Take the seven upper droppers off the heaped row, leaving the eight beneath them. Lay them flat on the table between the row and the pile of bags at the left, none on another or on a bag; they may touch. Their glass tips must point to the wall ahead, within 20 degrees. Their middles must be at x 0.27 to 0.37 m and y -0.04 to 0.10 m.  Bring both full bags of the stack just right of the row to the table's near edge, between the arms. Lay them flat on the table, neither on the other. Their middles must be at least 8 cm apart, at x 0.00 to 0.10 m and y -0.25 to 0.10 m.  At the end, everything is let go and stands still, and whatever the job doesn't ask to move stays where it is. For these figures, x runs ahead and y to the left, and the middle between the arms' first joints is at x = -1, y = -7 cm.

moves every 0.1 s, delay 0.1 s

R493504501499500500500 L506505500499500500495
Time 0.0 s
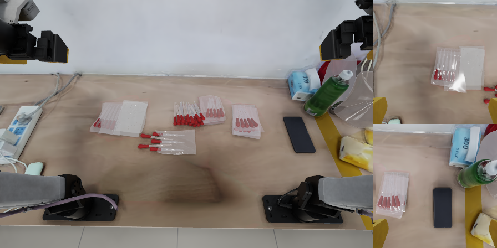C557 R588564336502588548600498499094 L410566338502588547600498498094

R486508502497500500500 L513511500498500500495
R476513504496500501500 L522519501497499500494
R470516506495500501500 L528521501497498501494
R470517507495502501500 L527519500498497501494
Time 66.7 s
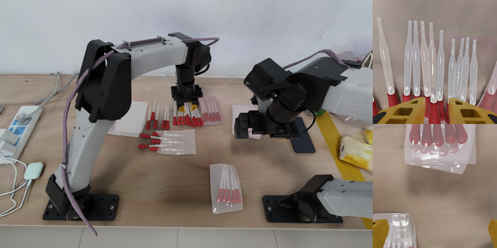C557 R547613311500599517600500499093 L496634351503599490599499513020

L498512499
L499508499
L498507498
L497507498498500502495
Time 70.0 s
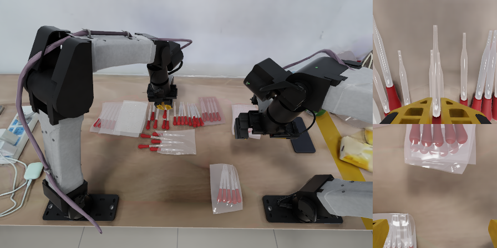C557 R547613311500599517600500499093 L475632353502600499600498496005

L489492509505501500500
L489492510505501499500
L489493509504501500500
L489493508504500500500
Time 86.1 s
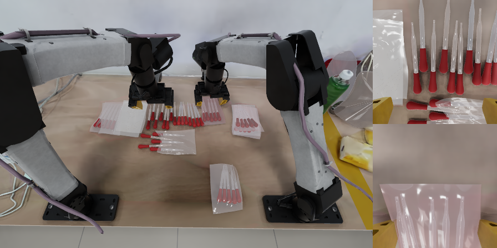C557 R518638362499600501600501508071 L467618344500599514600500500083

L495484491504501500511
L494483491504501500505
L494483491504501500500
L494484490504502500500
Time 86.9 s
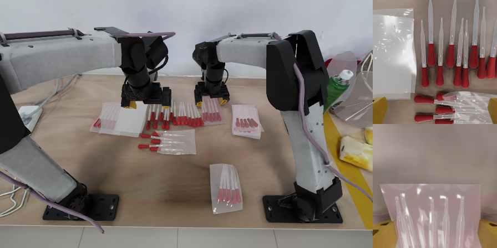C557 R518638362499600501600501508071 L465615342500599517600500500093

L498490494
L499490494
L500491496
L501495498
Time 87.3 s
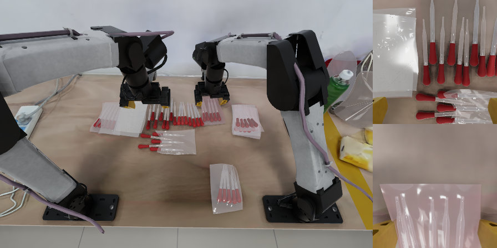C557 R518638362499600501600501508071 L464613341500598518600500500093

L500499499
L500500499
hold
R503499499499501499500
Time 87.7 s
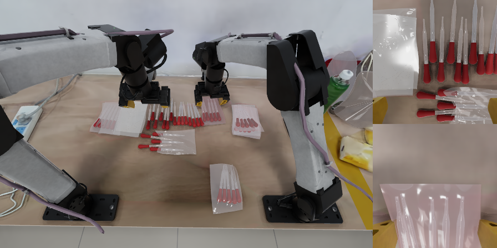C557 R518638362499600501600501508071 L464612340500598519600500499093

R506498499
R508497500499502499500
R509495500
R509491501
R509486501500502500500
R507479503502502501500
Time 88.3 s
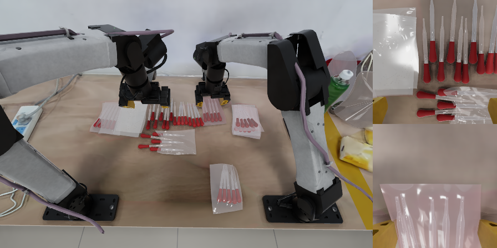C557 R519638362500600500600500508071 L464612340500598519600500499093

R505471504504502502500
R501457501506502503500
R498444498507502504500
R492445488508502504500
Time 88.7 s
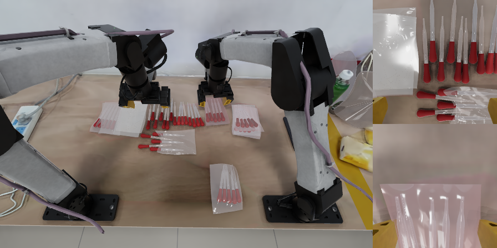C557 R521634359501600498600499507071 L464612340500598519600500499093

R486453480508502505500
R483464474506503504500
R480476468504503503500
R480484466503504502500
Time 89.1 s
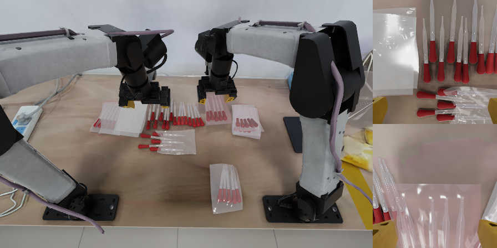C557 R519623351499600501600501508071 L464612340500598519600500499093

R480487465503505502500
R479488467504505503500
R479487467504506503500
R479488467504506503500
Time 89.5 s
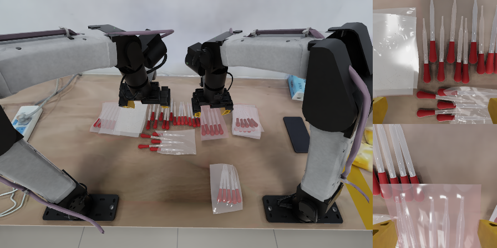C557 R514623337500600499600500508071 L464612340500598519600500499093

R478489467504506503500
R479489466503506503500
R479489467503506503500
R478489467503507503500
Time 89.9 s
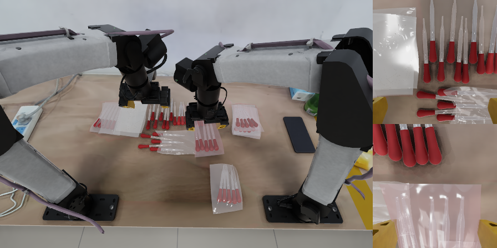C557 R509624323502600498600498507071 L464612340500598519600500499093

R477490466503507503500
R478490465503507503500
R478490465503507504500
R477489465503507504500
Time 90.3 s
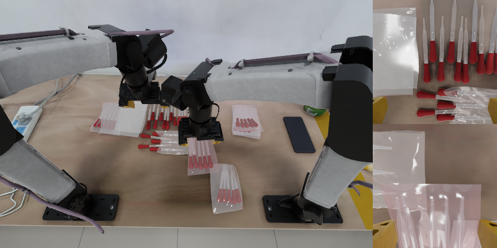C557 R505625310504600497600496506071 L464612340500598519600500499093

R477489465503507504500
R477491464503507504500
R478493464502507505500
R480493471502507505500
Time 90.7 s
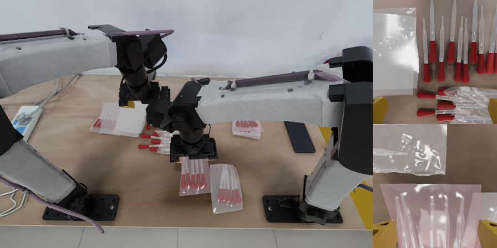C557 R499625296505600498600496505071 L464612340500598519600500499093

R483502479502507505500
R485509486502506506500
R489510491501505504500
R492510495501504502500
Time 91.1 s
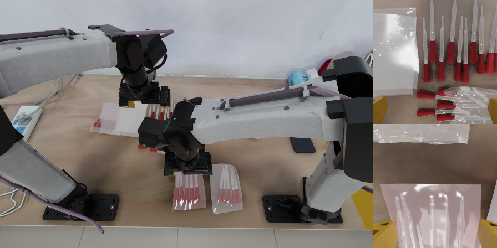C557 R496629289502600499600498502071 L464612340500598519600500499093

R491510498501503502500
R493512498
R494510499
R495510499
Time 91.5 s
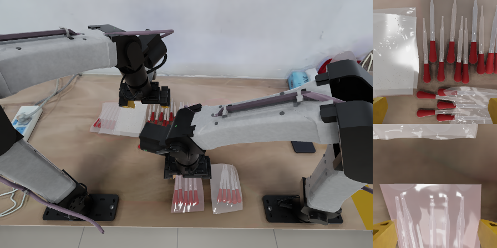C557 R496632288500600500600500500071 L464612340500598519600500499093

R494509499
R494509499
R494509499
R494510499
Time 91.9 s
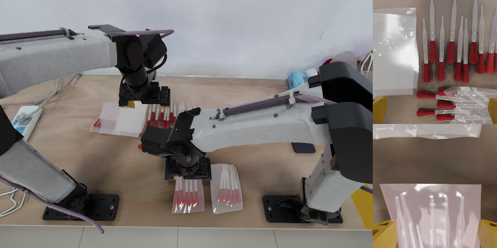C557 R496635288500600500600500500071 L464612340500598519600500499093

R494510499
R494507499
R494504500
R493502500
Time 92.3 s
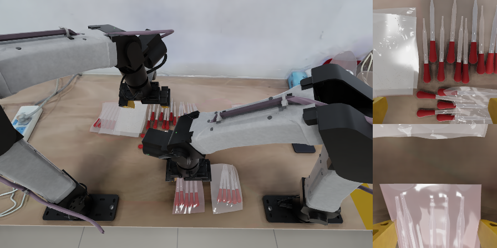C557 R496637288501600500600499500071 L464612340500598519600500499093

R493501500
R493501500
R493501500
R493501500
R493499501
R493498501
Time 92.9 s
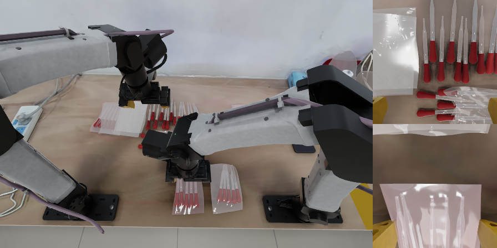C557 R496638288501600499600499499071 L464612340500598519600500499093

R494498501
R495498501
R497498501
R498498502
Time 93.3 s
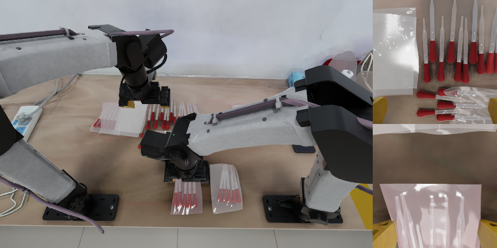C557 R495638288501600500600499499071 L464612340500598519600500499093

R498498501
R499498501
hold
hold
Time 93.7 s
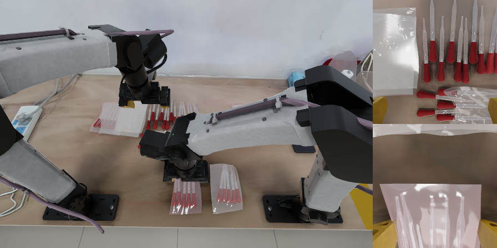C557 R494638288500600500600500499071 L464612340500598519600500499093

hold
R500499501500500499523
R500499501500500499523
R501500501500500499512
R503502500
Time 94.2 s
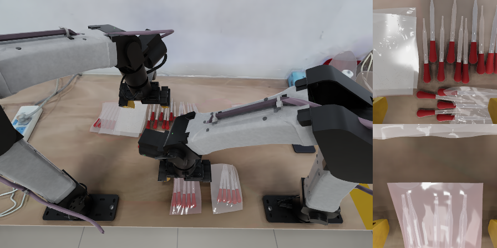C557 R493637288499600500600501499093 L464612340500598519600500499093

R503502500
R503502500
R501498500500500500500
R500494501500500502500
R497484501501500505500
R494475502502500508500
R496461503502501508500
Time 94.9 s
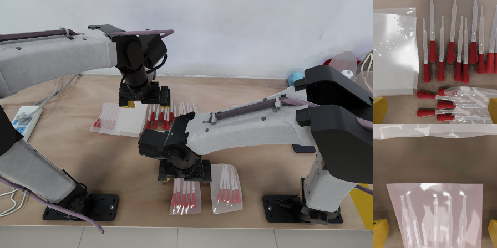C557 R493637288499600500600501499093 L464612340500598519600500499093

R498451503502501508500
R508448506503500507500
R519451509505500505500
R530460511506500503500
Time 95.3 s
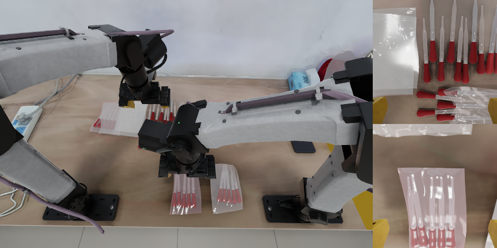C557 R496626288498600501600502499093 L464612340500598519600500499093

R535469515507500503500
R539478514507500501500
R545484512506499498500
R545486511506499498500
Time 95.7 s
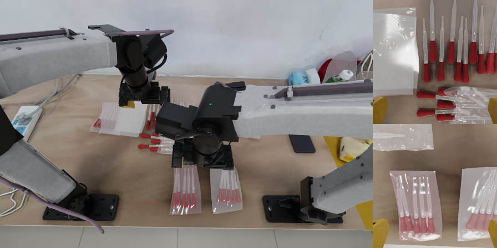C557 R506616291496600507600505498093 L464612340500598519600500499093

R543487511506499498500
R531491508504499499500
R527493506504498499500
R527495505503498498500
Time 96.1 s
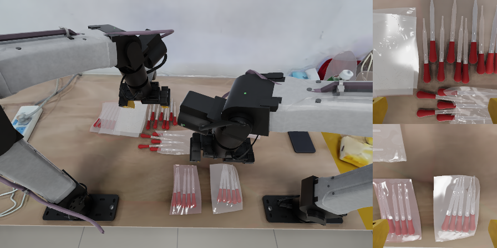C557 R516611294497599512600503498093 L464612340500598519600500499093

R528494504503499498500
R524494505503499499500
R521496504
R519498502
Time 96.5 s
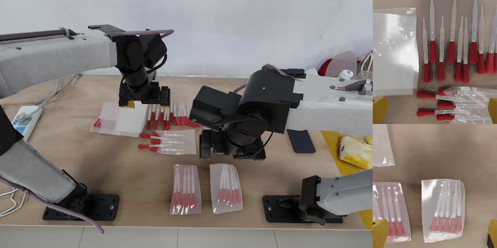C557 R522609296498599515600502498093 L464612340500598519600500499093

R517498501502499499500
R517498501
R517498502
R517499502501500498500
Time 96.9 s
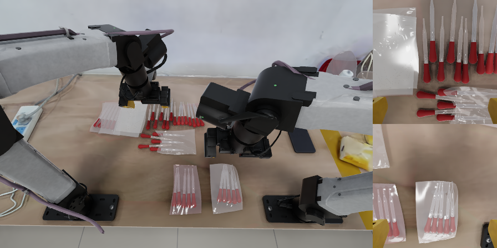C557 R525608296499599516600502499093 L464612340500598519600500499093

R514500501
R511501500
R510501500
R509501499
